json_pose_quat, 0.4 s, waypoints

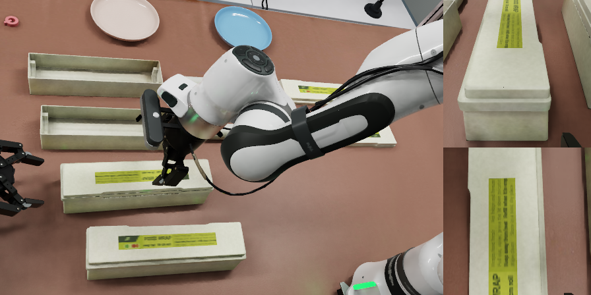R 298 3 125, -1 28 -96, 100 3 0, 88. L 288 223 62, 3 -87 -50, -100 -3 0, 89. Camera -113 183 892, 48 -36 -80, -17 -93 32
{"right": {"position": [0.298, 0.003, 0.125], "rotation": [0.104, -0.690, -0.709, -0.099], "gripper": 0.088}, "left": {"position": [0.288, 0.223, 0.062], "rotation": [0.349, 0.621, -0.602, 0.361], "gripper": 0.089}}

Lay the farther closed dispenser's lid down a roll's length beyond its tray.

{"right": {"position": [0.298, 0.012, 0.106], "rotation": [0.105, -0.691, -0.708, -0.100], "gripper": 0.089}, "left": {"position": [0.288, 0.208, 0.054]}}
